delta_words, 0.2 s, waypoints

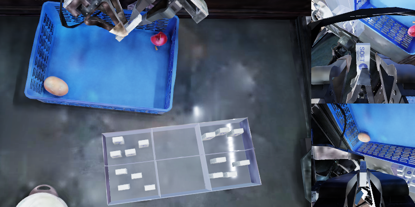R -11 505 292, -70 65 -30, 71 58 -40, 8. L -39 514 279, 71 57 -40, -1 58 81, 39. Camera 729, 4 97 24, 100 -4 0

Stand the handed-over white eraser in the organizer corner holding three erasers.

R right 2 up 3 away 2 tipaway 0 close 8 L left 8 up 16 away 8 tipaway 1 tipright 1 open 1
